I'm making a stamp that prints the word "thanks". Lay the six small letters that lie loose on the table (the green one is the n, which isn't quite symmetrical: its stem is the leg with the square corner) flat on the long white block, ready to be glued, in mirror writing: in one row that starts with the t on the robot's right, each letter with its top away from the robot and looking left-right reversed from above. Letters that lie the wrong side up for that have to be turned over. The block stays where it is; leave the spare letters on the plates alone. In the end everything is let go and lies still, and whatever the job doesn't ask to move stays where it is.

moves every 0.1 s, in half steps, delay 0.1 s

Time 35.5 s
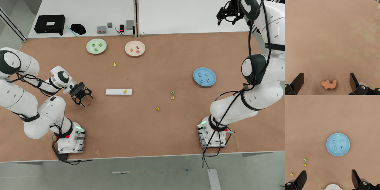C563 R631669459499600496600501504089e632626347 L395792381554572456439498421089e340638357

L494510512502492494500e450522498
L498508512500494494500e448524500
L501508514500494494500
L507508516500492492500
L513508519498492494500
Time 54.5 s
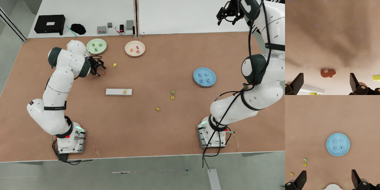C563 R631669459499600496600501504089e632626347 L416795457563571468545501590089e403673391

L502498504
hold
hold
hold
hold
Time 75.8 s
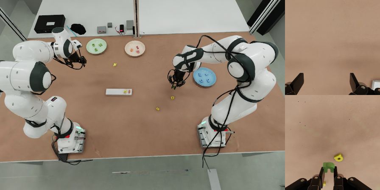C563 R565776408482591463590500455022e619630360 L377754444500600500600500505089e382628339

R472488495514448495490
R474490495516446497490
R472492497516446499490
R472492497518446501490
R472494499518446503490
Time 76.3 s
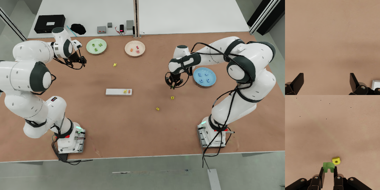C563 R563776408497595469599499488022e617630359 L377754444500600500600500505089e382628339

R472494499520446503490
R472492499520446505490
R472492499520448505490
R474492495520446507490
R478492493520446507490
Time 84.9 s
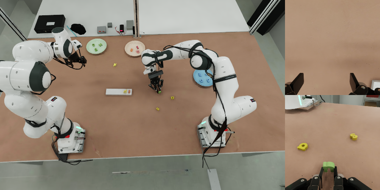C563 R539793407533556424408500460022e597686406 L377754444500600500600500505089e382628339

R492506488e514500507
R491504488e514500507
R491504486
R493504486
R494504488
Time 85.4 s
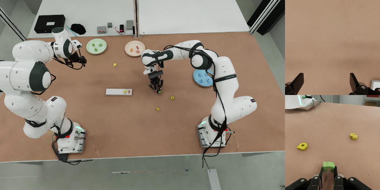C563 R538793407533556425408500460022e598686407 L377754444500600500600500505089e382628339

R498504490
R500502494
hold
hold
hold
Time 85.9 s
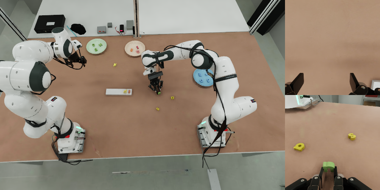C563 R538794405533557424408500460022e599686407 L377754444500600500600500505089e382628339

hold
R502498502502500500540 L516502495498508500500
R500498502502500500540 L534506491496516500500
R502496500502500500540 L561512484494528500500
R502492500500500500540 L583516481492538502500
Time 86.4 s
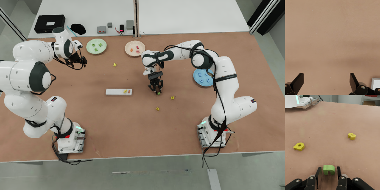C563 R538794406532557424408500461041e599686407 L379754443500600499600500501089e382628339

R502492500500500500540e514500507 L575516485492534502500
R502482500500500500527e516496507 L577518485492538502500
R502474500500500500514 L577520487492542502500
R502476498 L564518491492536500500
R510472502500502500500 L575520489490538498500
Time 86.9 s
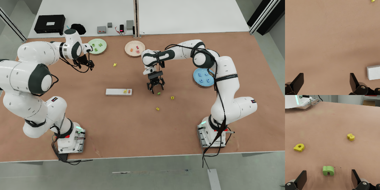C563 R537793406531558425408499461089e601686408 L393756438496600495598502479089e382629340

R518466507502506500500 L583520489490540498500
R520466507 L574518493492534496500
R523464513506510500500 L586518492490534496500
R525464515508516500500e552450500 L592518490490538496500
R522470511506516502500e548456500 L582516491492532496500e421522577
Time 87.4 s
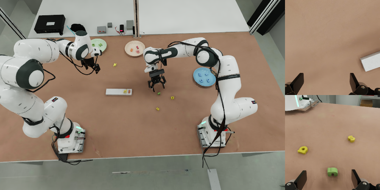C563 R539789408529559425407500464089e605682408 L404759435491599491589504455089e374629346

R529470515508520502500 L592520490492532496500e437528581
R537474524512526502500 L590522490492536500500
R533480519510522502500 L574520493494530502500
R541472524512528502500 L584520491494534502500
R543466526514536503500 L588522492494536502500
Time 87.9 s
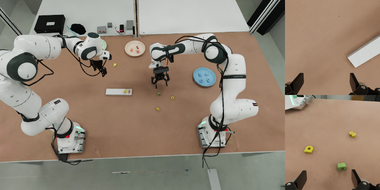C563 R544786413518565426403500476089e615674408 L418761431488598487577501436089e366633357

R533466519512534502500 L576520495496530502500
R541462524514536503500 L584524493494534502500
R545460528516538503500 L588526494496538504500
R535464523512534502500 L578524497496532504500
R539462528514536501500 L586524496496536504500
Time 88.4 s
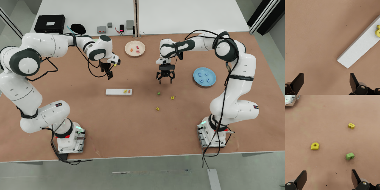C563 R552783420503573431400500496089e626664405 L431764428482597487561501421089e366637367

R541462532516540501500 L592526496496538504500
R531466527514534501500 L578524499498534502500
R537462530514538499500 L586526498498536504500
R539460536516540497500 L590526496498540504500
R529462531514536499500 L578524499498536504500
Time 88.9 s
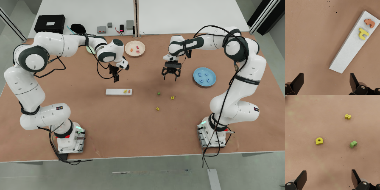C563 R560779427490579439401501517089e633653397 L444766424475596488542500409089e372644376

R535460535516536497500 L588526498498538504500
R538458540518540497500 L592528496498542506500
R531460535514534497500 L580526501500536504500e554548538
R536458540516536497500 L588528498500538504500e565550537
R538456544516540495500 L594528498502540506500
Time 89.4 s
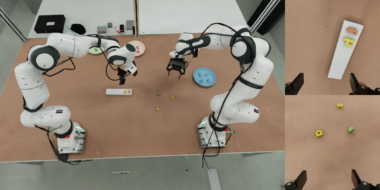C563 R568776433482585450407501537089e637645389 L457769421468595493520499402089e381650382

R528460539516536497500 L580524501502536504500
R534458541516538495500 L588524496502538506500
R538456546516540493500 L594528496502542506500
R532458541514534495500 L582526499502534504500
R536456548516536493500 L590530496502536504500
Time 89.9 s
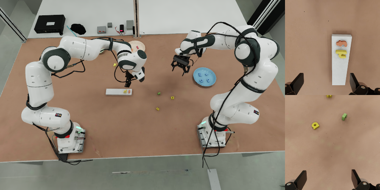C563 R576773440477590463417502556089e637639381 L470771418463593500497499400089e392656384

R540454552516540491500 L596530496502540504500
R532458545514534493500 L582528499504534504500
R536454548514536493500 L590528496504538504500
R538452552516538491500 L596530494504540506500
R532456547514534493500 L584526497504536504500
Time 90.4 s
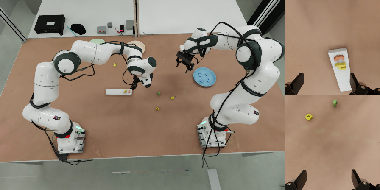C563 R584769447477594475430503572089e635635374 L483774415460591509474499403089e404663384

R534454547514534493500 L592528496506536504500
R536454548512536491500 L598530494506540504500
R528458543510530492500 L584528497506534504500
R532456545512532491500 L590530494506536504500
R534456549512532489500 L596532494506540504500
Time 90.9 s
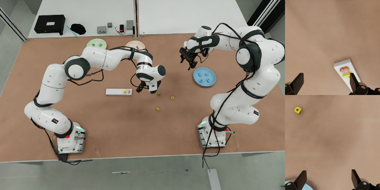C563 R591766453480597484446502584089e634633370 L496776412459589520453499412089e415670381

R528460543510526490500 L580528497506532502500
R532460543510524488500 L586528494506534502500
R536458548511526486500 L590528494508538504500
R538456552511530484500 L596528494508540504500
R538454554511530484500 L598530490510540504500
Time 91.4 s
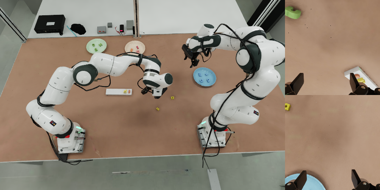C563 R598763458485598491462502593089e633632368 L509779410462587532434498425089e424677376

R534452555509528486500 L597530488510538502500
R530452555509526486500 L590530490508536502500
R526454553508524488500 L584530493508534502500
R524456549506522490500 L578528497508532500500
R522458545504520490500 L572526499506528500500
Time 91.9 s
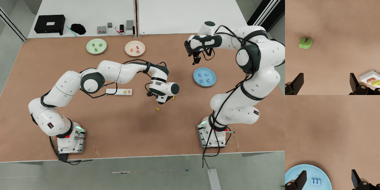C563 R605760464493600497479501598089e633631367 L523781407467584543418498442089e433683369

R520460541504518490500 L570526497506526498500
R517462537502516492500 L566536499506524496500e529542471
R515464535500514494500 L562546499506522496500
R509466528500510496500 L548542502504516496500
R507468528500508496500 L542544500504514496500
